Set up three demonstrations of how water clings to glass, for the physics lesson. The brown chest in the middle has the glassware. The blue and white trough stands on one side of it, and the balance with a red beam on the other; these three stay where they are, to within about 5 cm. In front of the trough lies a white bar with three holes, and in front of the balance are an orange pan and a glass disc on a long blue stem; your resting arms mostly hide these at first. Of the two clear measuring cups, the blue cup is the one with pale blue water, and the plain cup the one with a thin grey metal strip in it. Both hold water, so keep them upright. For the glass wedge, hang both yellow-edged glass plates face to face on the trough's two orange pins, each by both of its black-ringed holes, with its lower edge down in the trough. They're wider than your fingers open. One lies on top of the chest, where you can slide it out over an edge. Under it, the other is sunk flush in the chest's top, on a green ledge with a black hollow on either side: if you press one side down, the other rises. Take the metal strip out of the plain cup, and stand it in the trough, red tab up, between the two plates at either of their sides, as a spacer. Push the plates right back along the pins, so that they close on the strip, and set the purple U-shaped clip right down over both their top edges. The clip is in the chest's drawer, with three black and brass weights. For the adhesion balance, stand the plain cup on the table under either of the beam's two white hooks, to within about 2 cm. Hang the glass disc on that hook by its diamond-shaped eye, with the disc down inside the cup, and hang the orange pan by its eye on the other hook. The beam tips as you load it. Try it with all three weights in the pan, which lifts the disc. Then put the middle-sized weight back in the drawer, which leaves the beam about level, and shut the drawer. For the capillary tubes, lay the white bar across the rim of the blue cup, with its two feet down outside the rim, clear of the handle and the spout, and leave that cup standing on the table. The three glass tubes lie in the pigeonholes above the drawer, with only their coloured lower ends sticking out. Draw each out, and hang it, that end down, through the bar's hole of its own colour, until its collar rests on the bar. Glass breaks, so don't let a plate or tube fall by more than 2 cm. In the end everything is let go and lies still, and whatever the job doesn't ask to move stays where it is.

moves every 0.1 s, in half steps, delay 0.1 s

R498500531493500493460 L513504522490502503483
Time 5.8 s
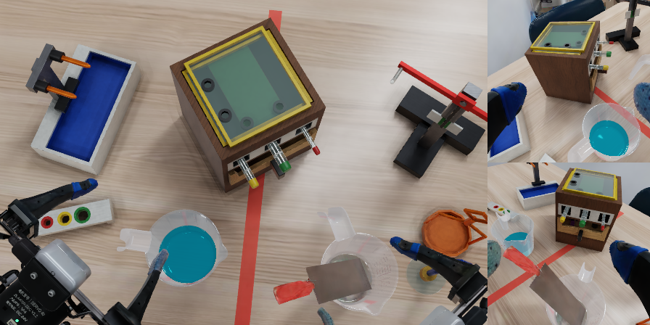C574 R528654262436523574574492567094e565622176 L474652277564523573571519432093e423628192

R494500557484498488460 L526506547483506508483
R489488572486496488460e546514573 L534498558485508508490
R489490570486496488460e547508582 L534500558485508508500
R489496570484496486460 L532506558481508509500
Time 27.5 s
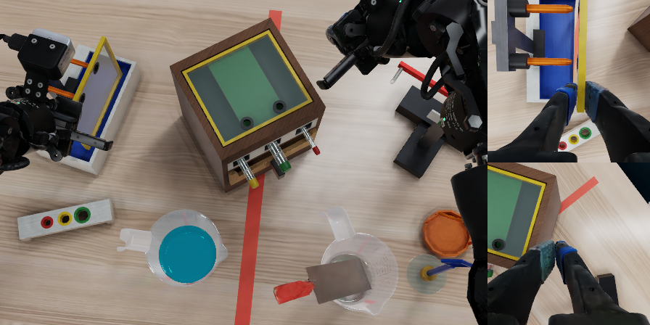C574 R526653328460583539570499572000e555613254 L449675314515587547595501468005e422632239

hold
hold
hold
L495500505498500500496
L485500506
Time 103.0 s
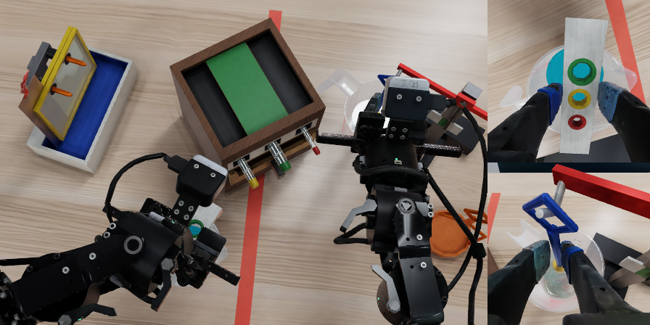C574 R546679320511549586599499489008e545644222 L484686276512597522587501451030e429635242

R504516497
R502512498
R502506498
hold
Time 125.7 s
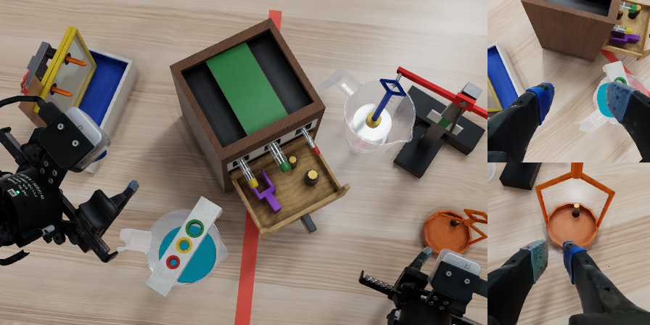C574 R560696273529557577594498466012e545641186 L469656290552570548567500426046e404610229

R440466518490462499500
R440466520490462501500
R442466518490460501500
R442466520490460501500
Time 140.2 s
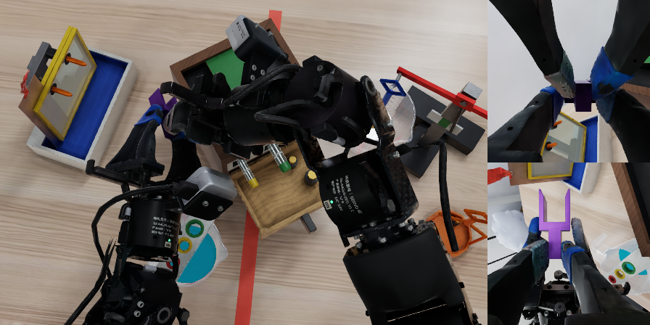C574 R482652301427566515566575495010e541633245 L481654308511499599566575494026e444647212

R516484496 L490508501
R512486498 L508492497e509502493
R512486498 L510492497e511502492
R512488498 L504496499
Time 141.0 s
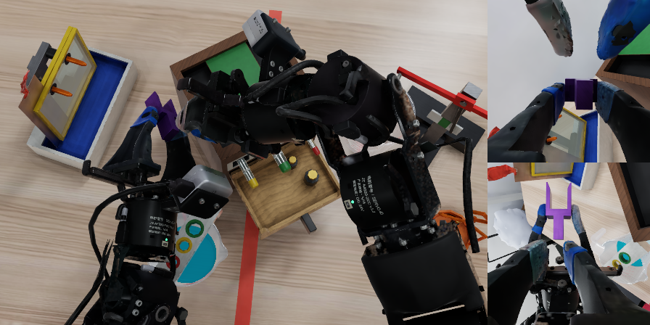C574 R486649300426566515566575495013e543632244 L479656308509501600565575493025e445647212

hold
hold
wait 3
R532498496502500498512 L480502513496498497490
R562496494505502495512 L459502526489498495490
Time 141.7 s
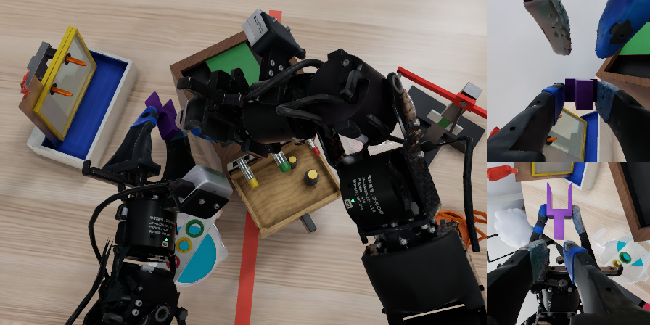C574 R487648300426566514566575496018e545632244 L479657308509503600567574492025e444647212

R576496496507506493507 L448500531490496497490
R557514488514506484500 L458488534483494492490
R541530487521508477500 L472486532472492488490
R534540483525510473500 L480476533472492486490
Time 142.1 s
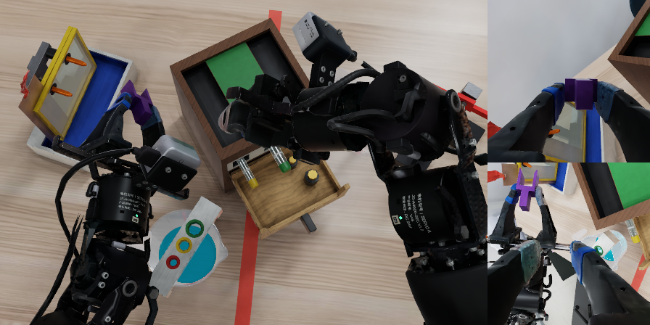C574 R500649299434571526573568499025e553633238 L471657314506518598571568483025e442646216

R534544481524512471500 L480476535472492486490
R532544480524510471500 L480478533470492486490
R532544480525510473500 L482476533470492484490
R533544477525510473500 L482478533472492484490
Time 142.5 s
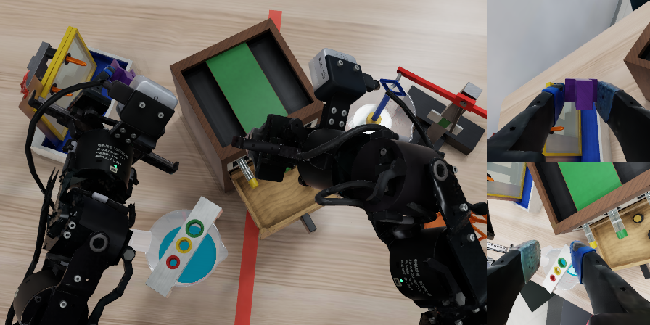C574 R507657297453576545586551503025e557636229 L467655319504541591578555472025e445647225

R533544475523510473500 L480480533472492486490
R531542476523510473500 L478486533470490486490
R531542478525510473500e489520435 L478488533468490484490
R531542478523510473500e479522432 L476492531468492484490
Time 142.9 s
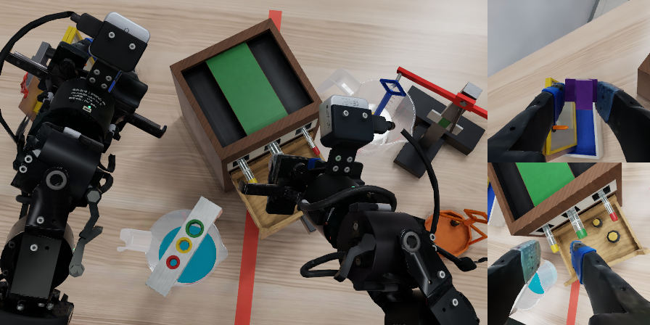C574 R515665293474574562595531503025e559639218 L464652325505560580585539466025e448644237

R527542478523510475500 L472494532468492484490
R522538487525510474500 L468502533468490484490
R520544487523510473500 L466506533468490484490
R517552494521512473500e451518454 L460516532466492484490
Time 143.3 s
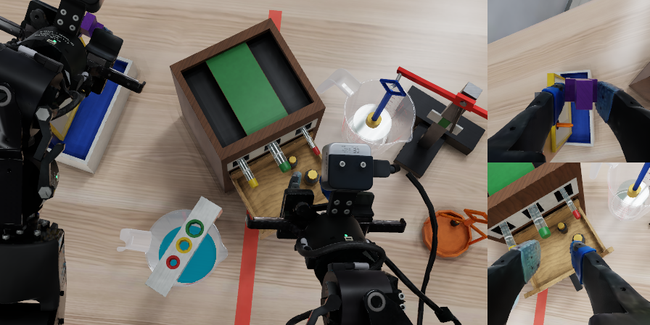C574 R521671292493563577599512499025e555642207 L458653331508576565591521464025e450638250

R514556498521510473500e436522458 L452522533466492484490
R505550507510508485500 L453530526472492488490
R506538515501504494500 L464530519479494491490e472458532
R505522522 L474528514483496492490e475464526
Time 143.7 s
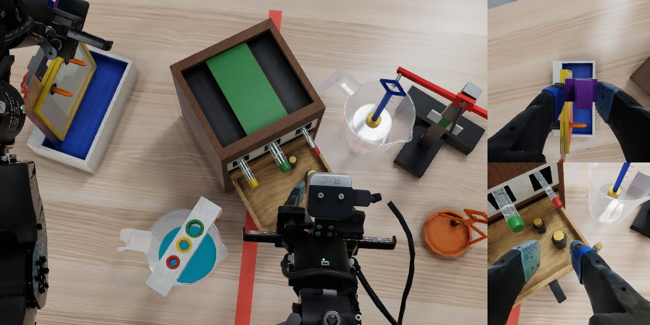C574 R523681294505556583600500494025e546645203 L450658337514586549594505465025e447628260

R503514520e472508504 L473522512485496496490
R499512510e471506496 L487512506492496497490
R500508502 L494512503
R501510494 L498514502
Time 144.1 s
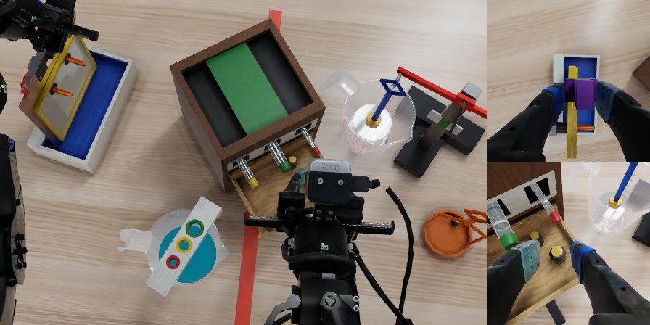C574 R524681297505555583600500494025e544646204 L448661338515588545594501467025e445625263

R499506494 L496516501
R497506496 L496516499
R497506496e487502492 L496516499
R498504498e485502492 L496518499
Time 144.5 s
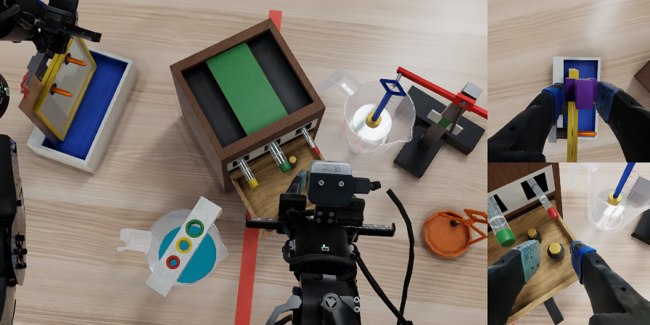C574 R524681296505555583600499494025e543646204 L448663338515588545594501467025e445625263

R499504496 L496514499
L496508499e488496500
L496504499e488496500
L494502499
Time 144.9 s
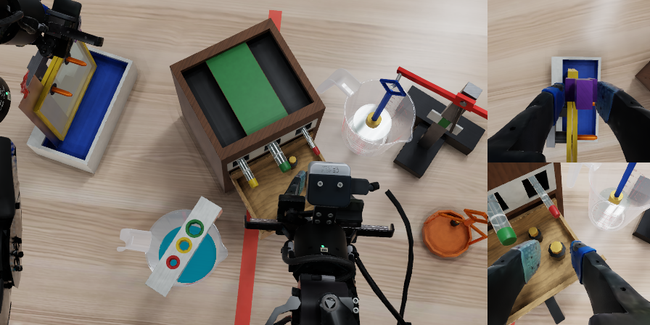C574 R523682296505555583600500494025e542646203 L448665338515588545594501466025e445625262

L496500499
L496500499
hold
hold
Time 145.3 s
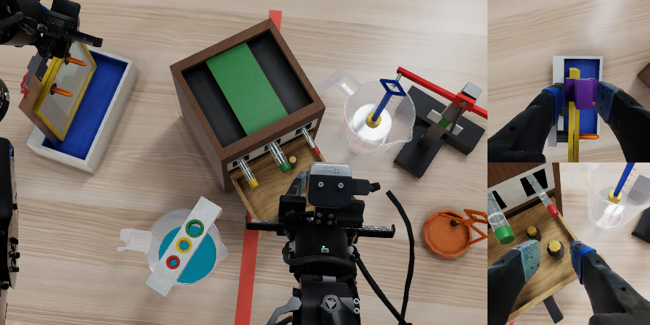C574 R524682296505556583600500494025e542646203 L447665338515588545594502466025e444625262

hold
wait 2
R499510504 L498506500498500498490
R497520508 L496512501
R497524510 L496516501
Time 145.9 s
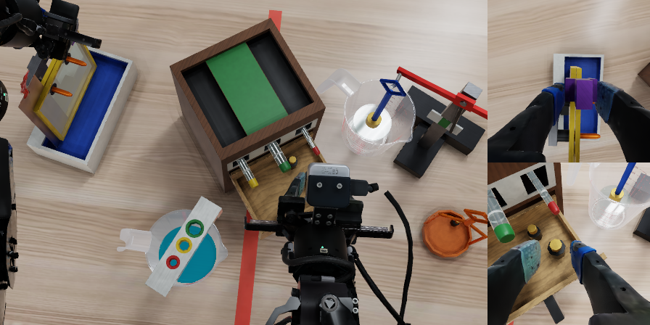C574 R523685296505556582600499494025e541646203 L447667338515589543595500467025e444625262

R500520512 L501516504
R501516510 L500518502
R503514506 L502516502
R503508506 L502514502
